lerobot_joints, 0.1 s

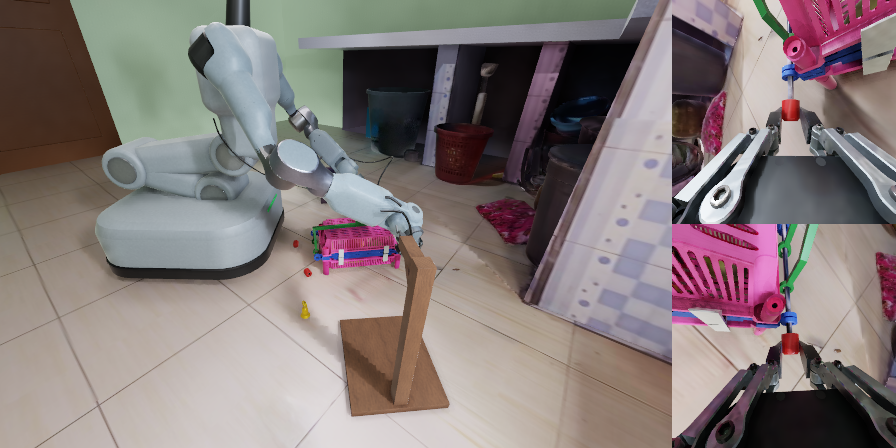R joints -24 61 -22 43 -17 25 -44, 581 -179 83, 27 54 -80, 90 16 41, 24. L joints 38 -56 36 -75 13 14 5, 533 82 84, 64 -39 -66, -75 -13 -65, 24. Camera 328 -1060 712, -2 87 -49, 100 3 0
{"right_j1.pos": -24.3, "right_j2.pos": 61.3, "right_j3.pos": -22.2, "right_j4.pos": 42.6, "right_j5.pos": -17.5, "right_j6.pos": 24.6, "right_j7.pos": -43.6, "right_grip.pos": 23, "left_j1.pos": 38.3, "left_j2.pos": -55.5, "left_j3.pos": 36.1, "left_j4.pos": -74.7, "left_j5.pos": 12.6, "left_j6.pos": 14.1, "left_j7.pos": 5.3, "left_grip.pos": 23}

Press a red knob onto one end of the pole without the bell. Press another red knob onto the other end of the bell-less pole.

{"right_j1.pos": -24.6, "right_j2.pos": 61.5, "right_j3.pos": -22.2, "right_j4.pos": 43.3, "right_j5.pos": -17.4, "right_j6.pos": 24.3, "right_j7.pos": -43.5, "right_grip.pos": 0, "left_j1.pos": 38.0, "left_j2.pos": -56.3, "left_j3.pos": 36.3, "left_j4.pos": -74.5, "left_j5.pos": 12.7, "left_j6.pos": 14.4, "left_j7.pos": 5.6, "left_grip.pos": 0}
